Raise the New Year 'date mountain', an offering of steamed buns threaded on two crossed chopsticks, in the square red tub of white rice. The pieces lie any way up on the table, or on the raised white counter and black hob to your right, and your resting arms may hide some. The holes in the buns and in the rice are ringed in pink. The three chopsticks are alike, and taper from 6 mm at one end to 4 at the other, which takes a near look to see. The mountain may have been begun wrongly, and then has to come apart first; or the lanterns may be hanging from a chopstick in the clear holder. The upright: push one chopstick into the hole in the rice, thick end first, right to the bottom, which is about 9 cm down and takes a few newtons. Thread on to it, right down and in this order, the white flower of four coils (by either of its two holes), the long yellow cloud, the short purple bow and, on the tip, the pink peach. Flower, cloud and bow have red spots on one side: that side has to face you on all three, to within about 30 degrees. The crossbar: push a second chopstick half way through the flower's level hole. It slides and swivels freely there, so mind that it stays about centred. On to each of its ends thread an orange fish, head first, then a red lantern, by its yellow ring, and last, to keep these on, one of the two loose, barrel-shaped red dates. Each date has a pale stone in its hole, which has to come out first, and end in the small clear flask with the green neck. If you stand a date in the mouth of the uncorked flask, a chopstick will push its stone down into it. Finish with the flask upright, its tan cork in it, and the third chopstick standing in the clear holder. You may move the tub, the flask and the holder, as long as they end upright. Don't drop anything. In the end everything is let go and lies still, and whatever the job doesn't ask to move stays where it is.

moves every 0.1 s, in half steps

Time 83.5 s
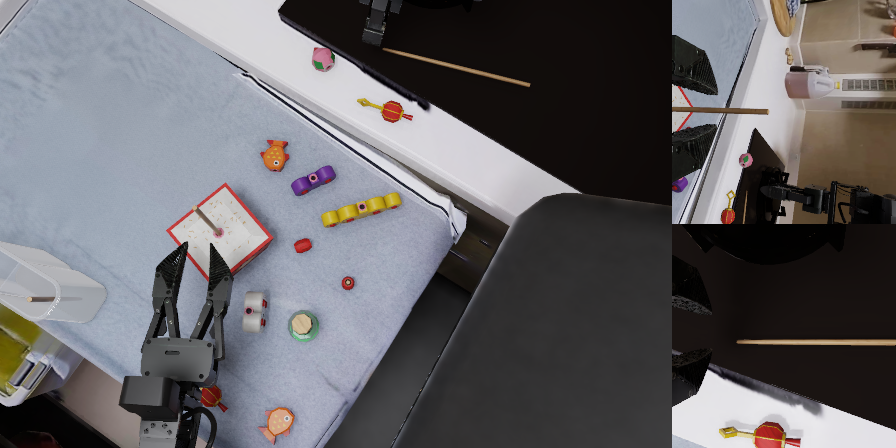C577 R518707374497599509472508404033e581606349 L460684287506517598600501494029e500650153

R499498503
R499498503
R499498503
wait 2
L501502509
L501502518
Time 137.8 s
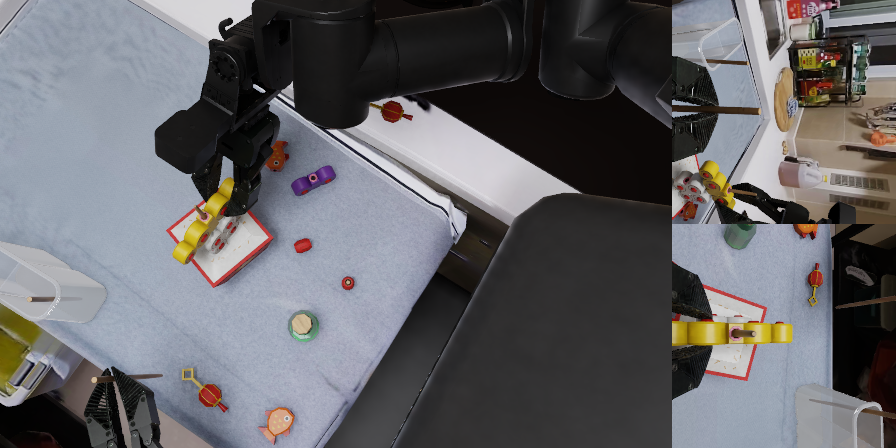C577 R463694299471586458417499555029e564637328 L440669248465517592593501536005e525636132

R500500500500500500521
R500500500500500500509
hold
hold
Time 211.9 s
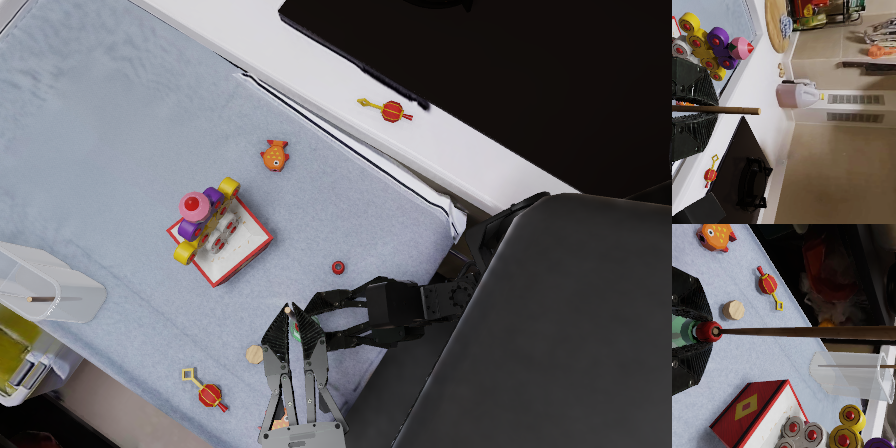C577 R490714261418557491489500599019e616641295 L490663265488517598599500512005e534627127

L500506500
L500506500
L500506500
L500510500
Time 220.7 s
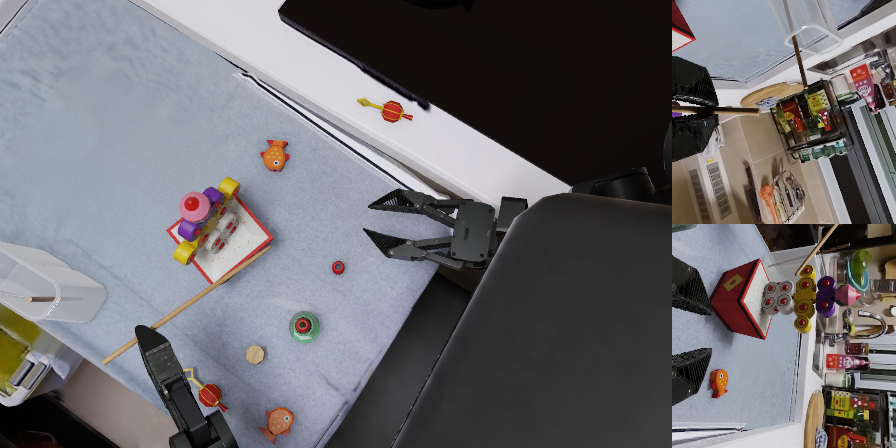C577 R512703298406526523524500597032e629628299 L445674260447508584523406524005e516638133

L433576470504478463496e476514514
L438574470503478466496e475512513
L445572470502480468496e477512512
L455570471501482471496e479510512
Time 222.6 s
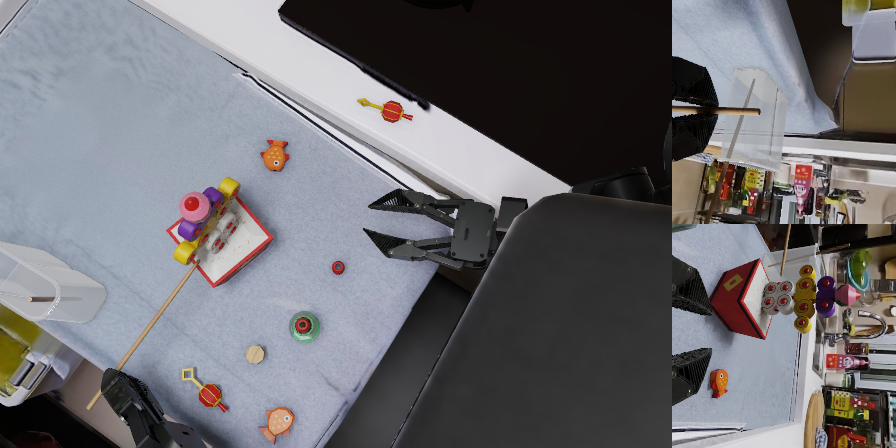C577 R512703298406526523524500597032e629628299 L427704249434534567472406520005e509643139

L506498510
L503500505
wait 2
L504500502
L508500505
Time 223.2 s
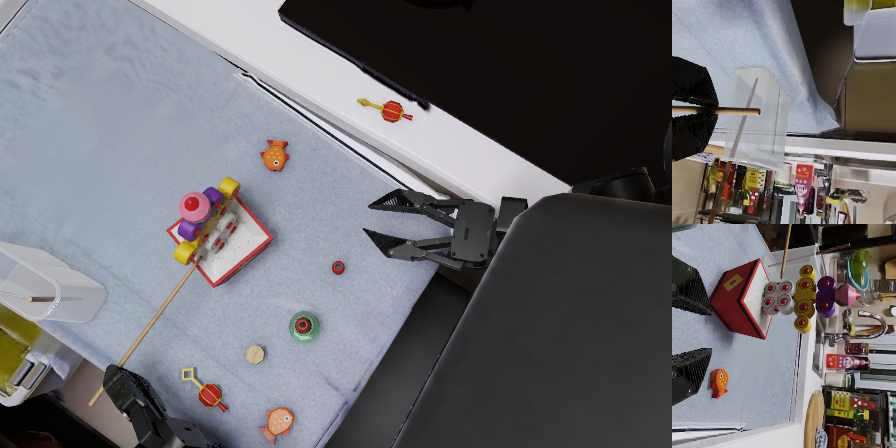C577 R512703298406526523524500597032e629628299 L427704250434534567472406520005e509644140

L511500507502498499496
L511500507
L510500508
L507500508
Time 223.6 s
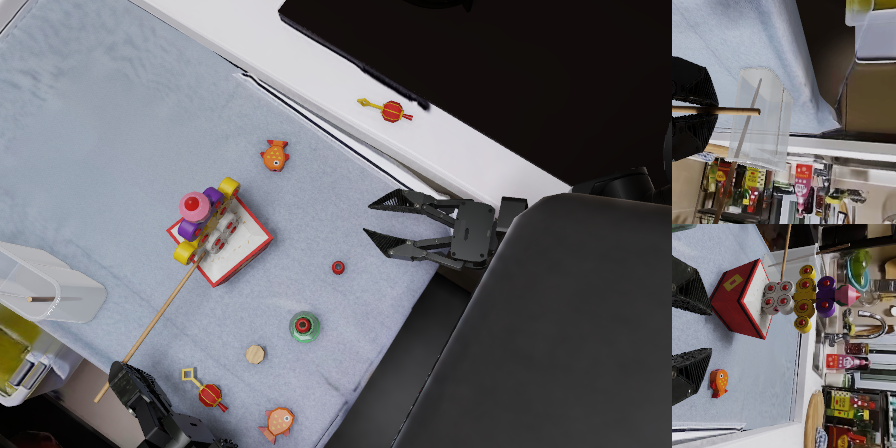C577 R512703298406526523524500597032e629628299 L429704251433533567472406519005e511644141

L507500508
L504500507
L503498505
L503498505
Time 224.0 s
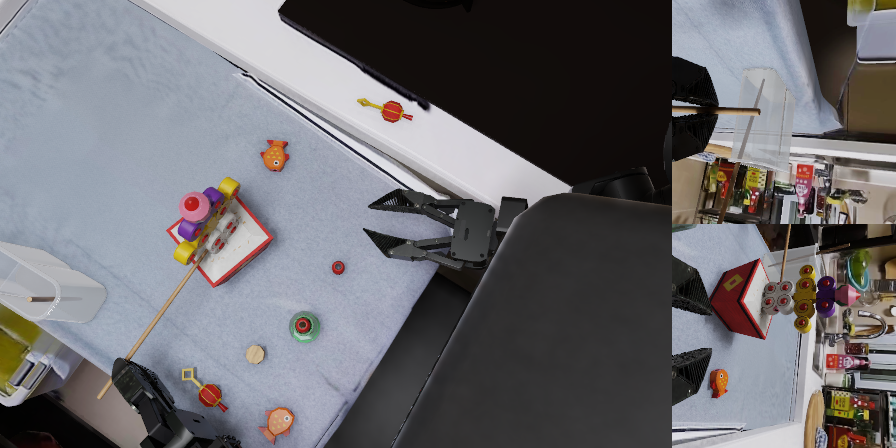C577 R512703298406526523524500597032e629628299 L430704252433533567472406519005e511645141

L506500510
L508500514
L510500513
L509500511
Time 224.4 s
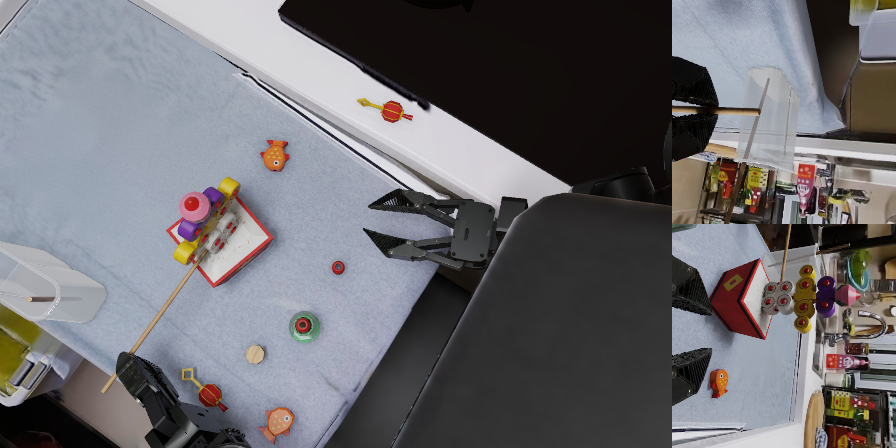C577 R512703298406526523524500597032e629628299 L431704254433533567472406519005e512646142

L505500509
L503500505
hold
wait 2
L503500505
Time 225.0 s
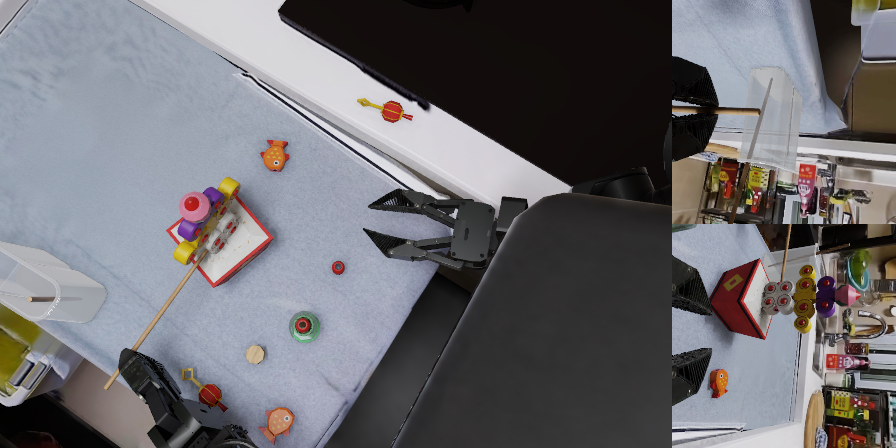C577 R512703298406526523524500597032e629628299 L432704255433533567472406519005e512646143

L507500512
L518500526
L524502537
L533500548
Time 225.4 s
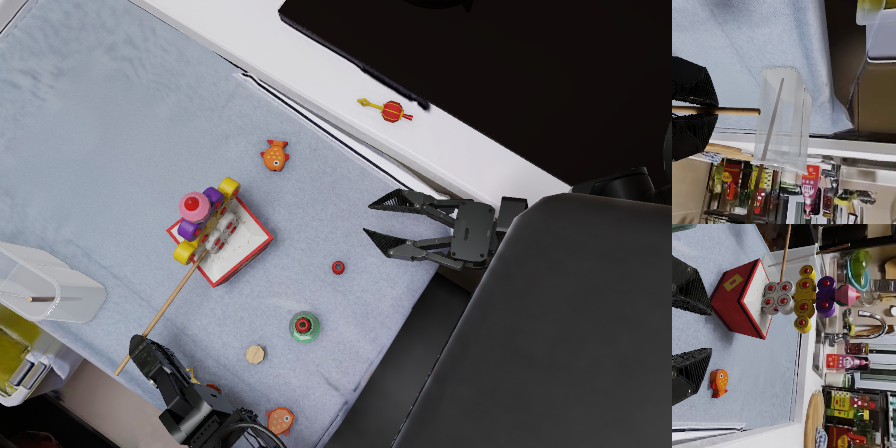C577 R512703298406526523524500597032e629628299 L436704260433533567472406519005e514648147

L535500551
L537500555
L537500555
L537500555
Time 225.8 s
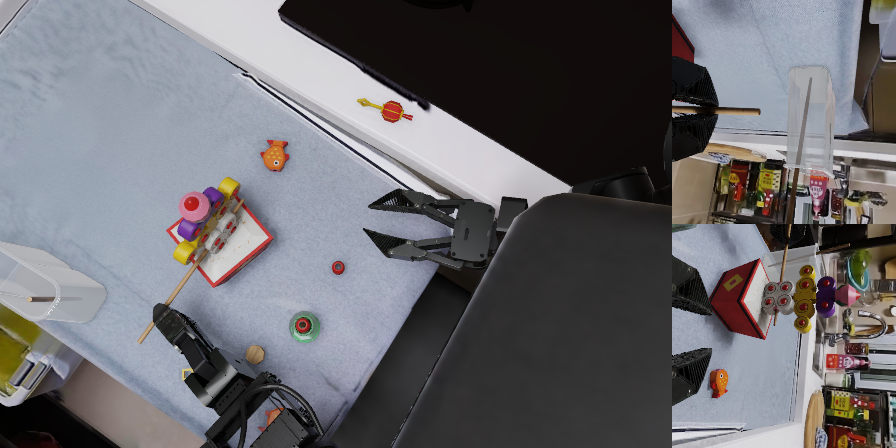C577 R512703298406526523524500597032e629628299 L443704271433533567472406519005e518652155

L537500555
L533500548
L527500542e494510529
L520500530e485508518
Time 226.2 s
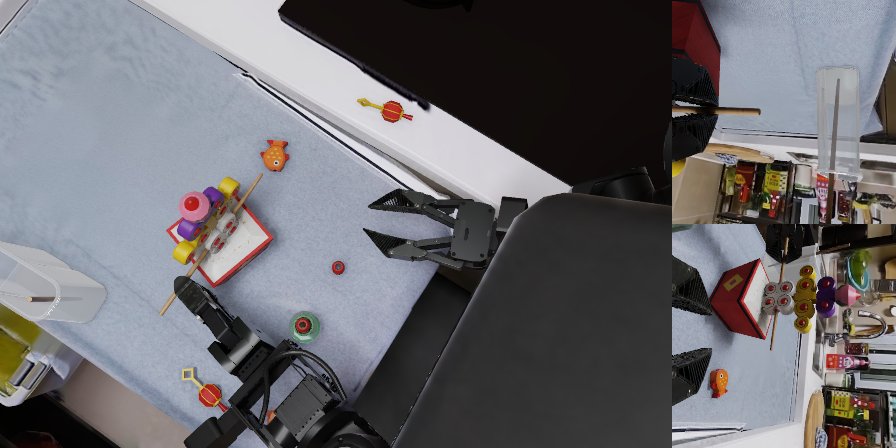C577 R512703298406526523524500597032e629628299 L449704280433533566471406519005e520654162

L515498526
L509500515
L506500510
L502500503
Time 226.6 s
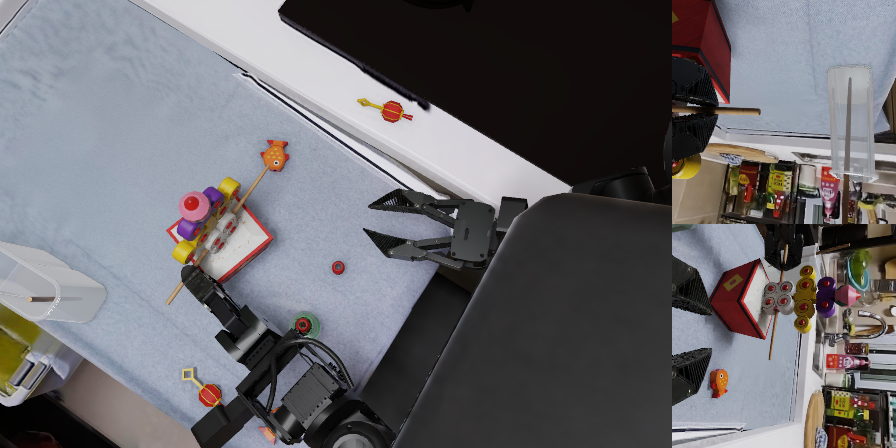C577 R512703298406526523524500597032e629628299 L451704282433533567472406519005e519655164

Le487500498
Le487500498
hold
hold
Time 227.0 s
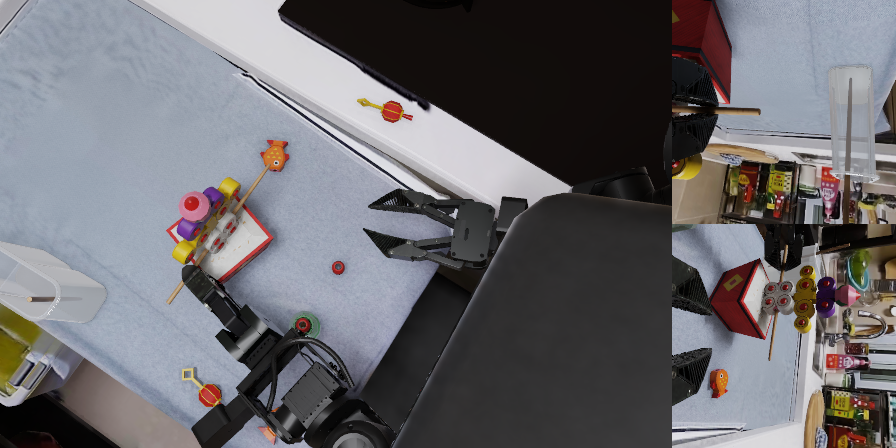C577 R512703298406526523524500597032e629628299 L451704283434533567472406519005e518655164

hold
R493500504508498502539
R485500509517494501539
R461502525535488500531
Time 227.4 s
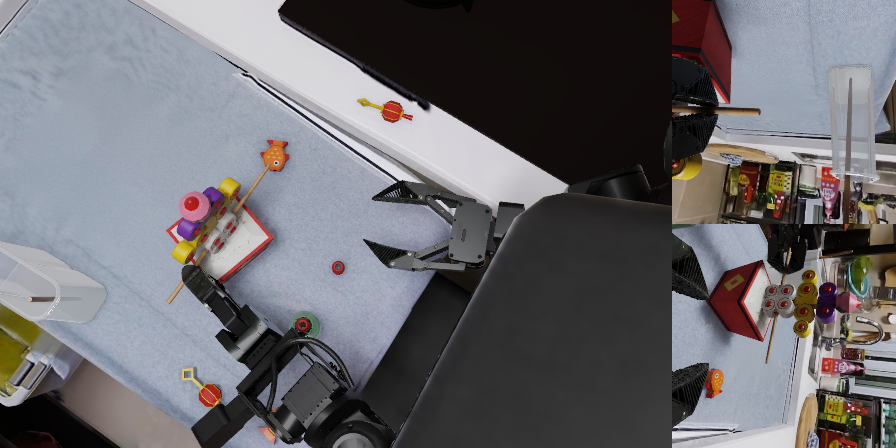C577 R510704298405524521520491598063e627629299 L451704283434533567472406519005e517655164

R445502537548482499513
R432500550558480496500
R426500556566480493500
R423496558568480490500
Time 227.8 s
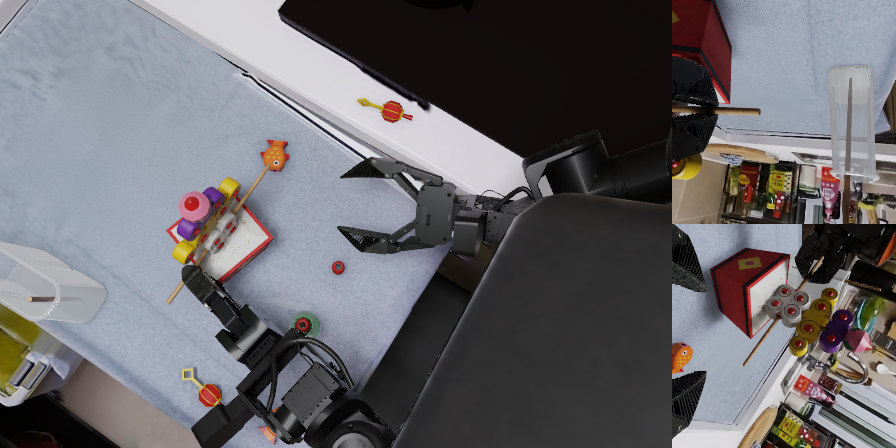C577 R498707306404522516503450586071e621633304 L451704282434533567472406519005e517655164

R422498556566482486500
R422496553564484478500
R424500552561486473500
R426496548555488467500e454510539
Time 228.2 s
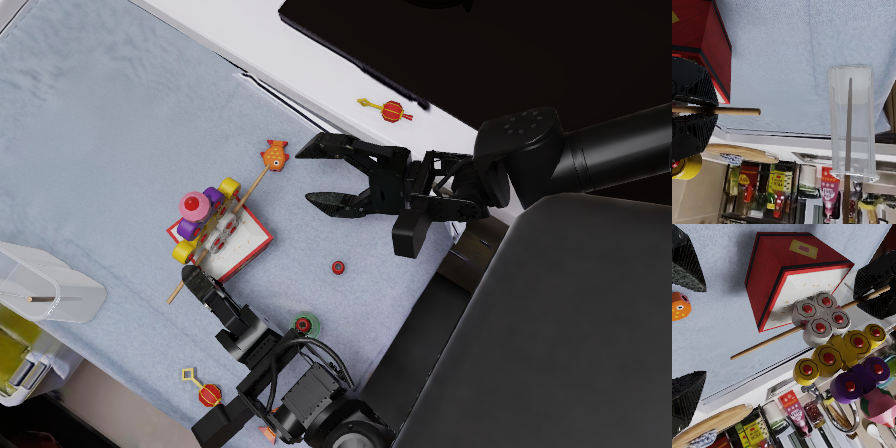C577 R485710318408535518480418554071e614636310 L451704282434533567472406519005e517655164

R432502550551490460500e443514541
R438498541539488456500
R448502538530492452500
R455500534518492452500
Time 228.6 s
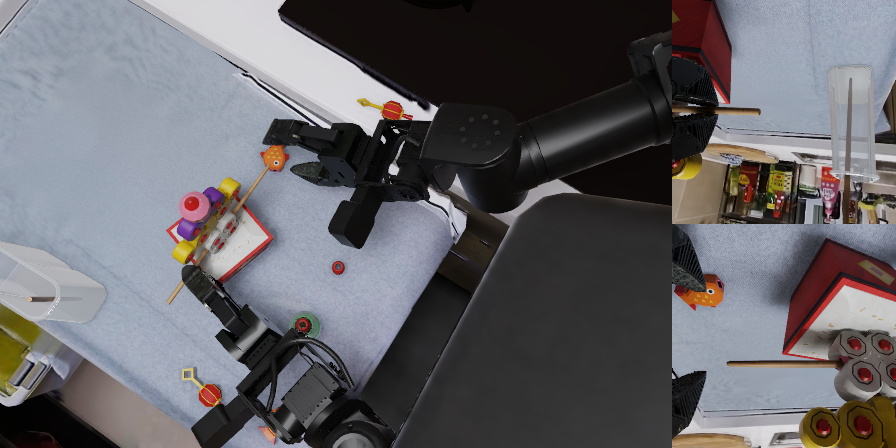C577 R477715326425562524445422531071e601639318 L451704282434533567472406519005e517655164

R463500527508490451500
R472500531501486446500
R479504531492484444500
R484502533484480446500
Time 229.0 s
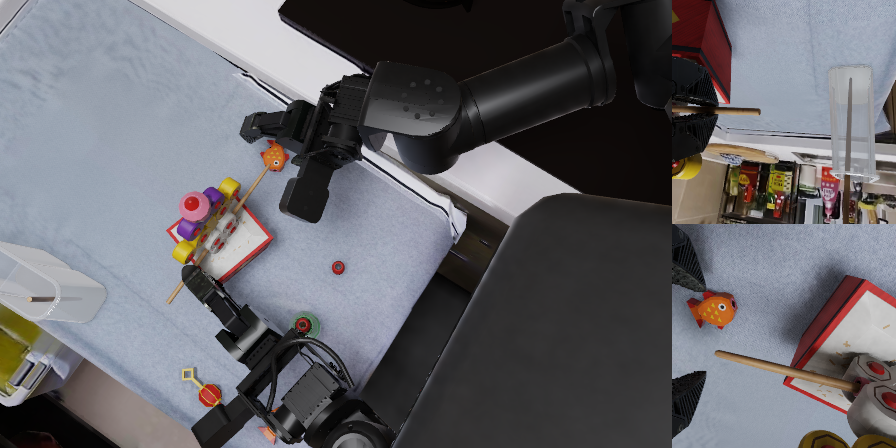C577 R476720329457589512414455525071e585637327 L451704282434533567472406519005e517655164

R491504531478478448500
R496502533477480453500
R496500528476482460500e406466530
R496500521479486473500e426472521
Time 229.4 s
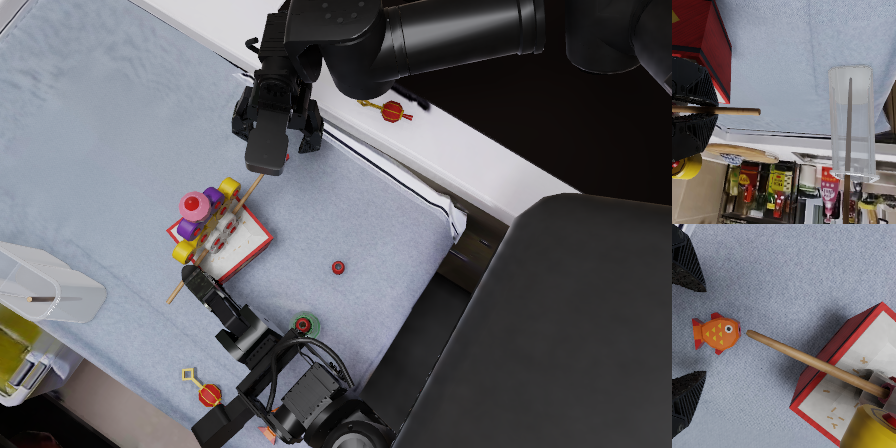C577 R478723331489599489402491516071e568632333 L451704282434533567472406519005e517655164

R493498520487488482500
R497500511491492489500
R496500505494496494500
R499500505
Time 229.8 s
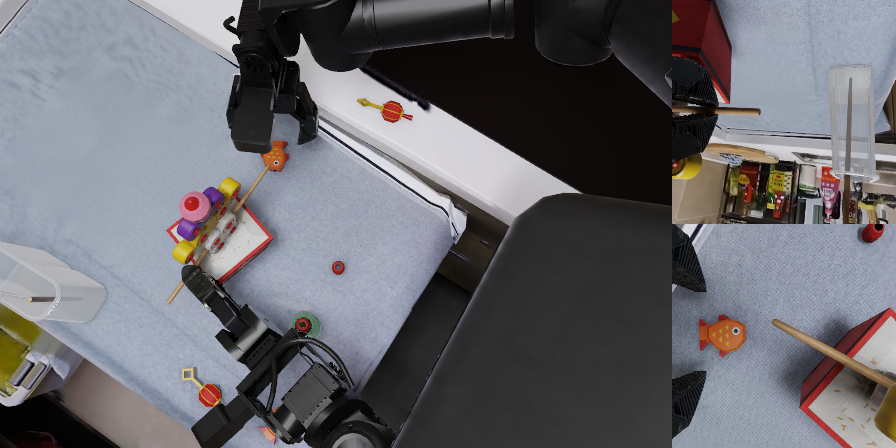C577 R478723333497598483401499511071e561630334 L451704282434533567472406519005e517655164

R498498504
hold
hold
R496508498
R495516496
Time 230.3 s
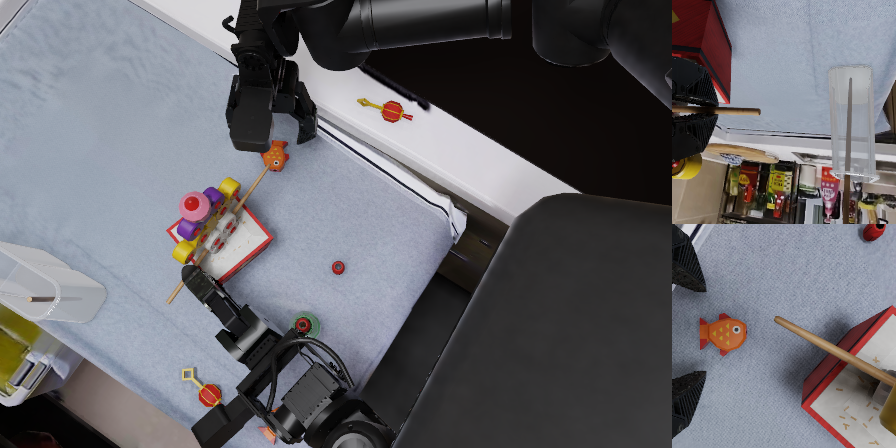C577 R478724333497598482401499511071e560630334 L451704282434533567472406519005e517655164

R493532492499498503500
R493544492
R500542493
R502536492
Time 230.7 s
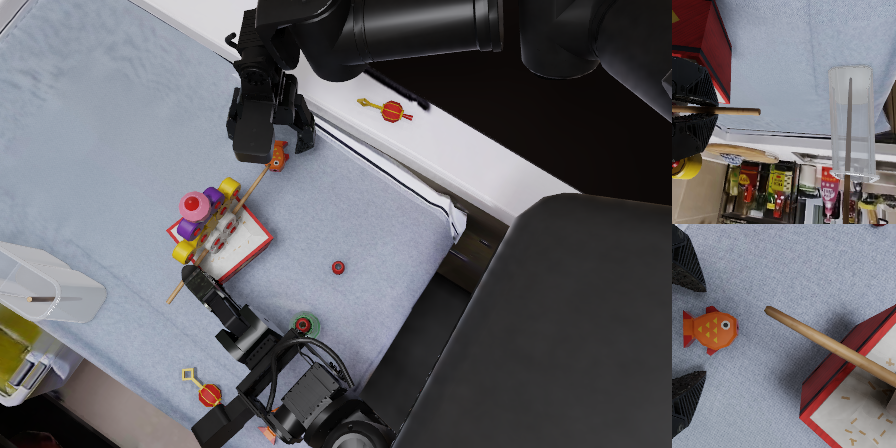C577 R477731332496598482401498511071e557632331 L451704282434533567472406519005e517655164

R501524495
R502518496
R501508497
R502504499
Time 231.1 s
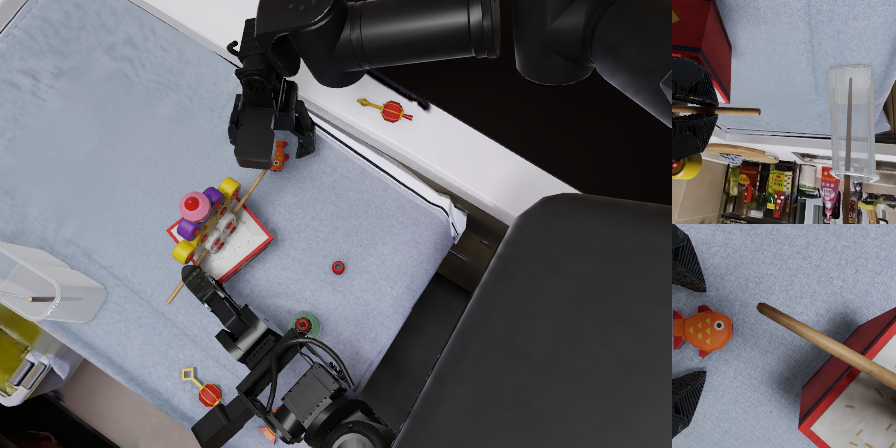C577 R477734331496598482401498511071e556633330 L451704282434533567472406519005e517655164

hold
hold
R500502500500500500460
R500502500500500500460
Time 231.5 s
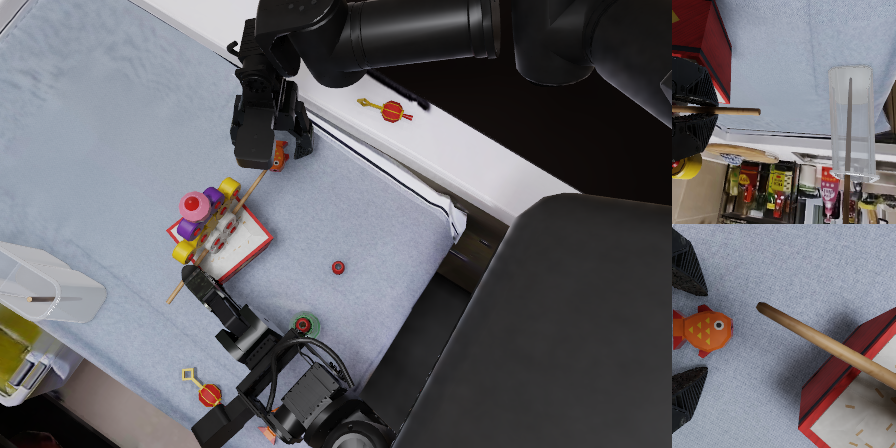C577 R477734331496598482401498511056e556633330 L451704282434533567472406519005e517655163

R500502500500500500460
R500500500500500500460
R500500500500500500460
R500500500500500500460
